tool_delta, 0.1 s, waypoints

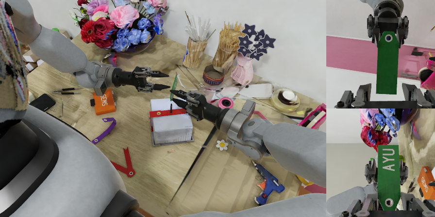R 34 628 512, -77 16 61, 12 99 -11, 33. L 12 637 579, 95 -16 -26, 12 98 -16, 46. Camera 848, 0 81 59, 100 0 0

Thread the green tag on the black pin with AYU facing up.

R500500500499500499492 L501503482500500499501
